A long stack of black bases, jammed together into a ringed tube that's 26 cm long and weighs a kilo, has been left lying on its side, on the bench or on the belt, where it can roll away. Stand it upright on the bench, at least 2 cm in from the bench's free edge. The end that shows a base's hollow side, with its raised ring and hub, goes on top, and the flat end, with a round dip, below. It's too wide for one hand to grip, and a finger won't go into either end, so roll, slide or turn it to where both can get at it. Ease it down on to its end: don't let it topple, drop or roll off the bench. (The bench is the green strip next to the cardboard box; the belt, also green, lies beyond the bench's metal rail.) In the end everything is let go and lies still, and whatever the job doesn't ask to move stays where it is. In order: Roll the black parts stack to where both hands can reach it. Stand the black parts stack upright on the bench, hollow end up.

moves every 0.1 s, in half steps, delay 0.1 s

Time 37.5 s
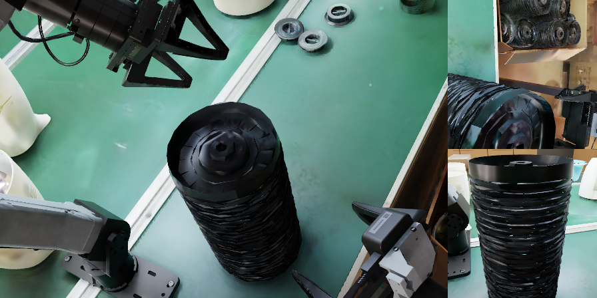C551 R499623311431506572572500570099 L471597356572568490561430462099

hold
hold
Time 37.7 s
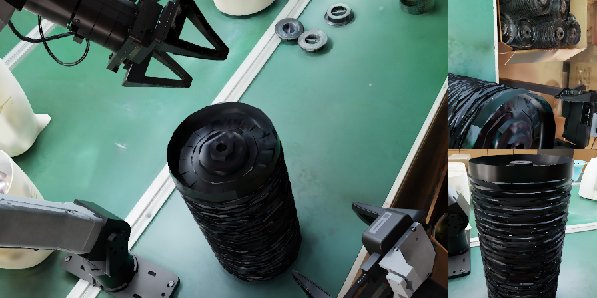C551 R499623311431506572572500570099 L471597356572568490561430462099

hold
hold
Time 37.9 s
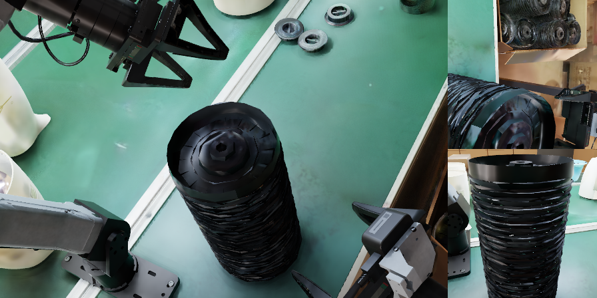C551 R499623311431506572572500570099 L471597356572568490561430462099

hold
hold
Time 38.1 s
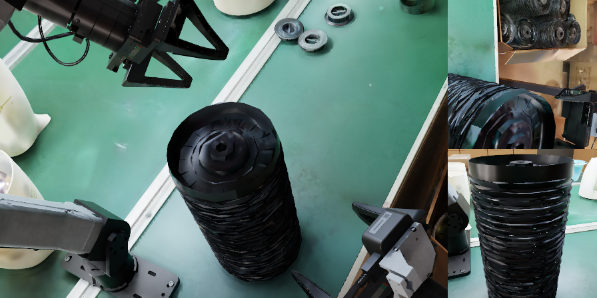C551 R499623311431506572572500570099 L471597356572568490561430462099

done
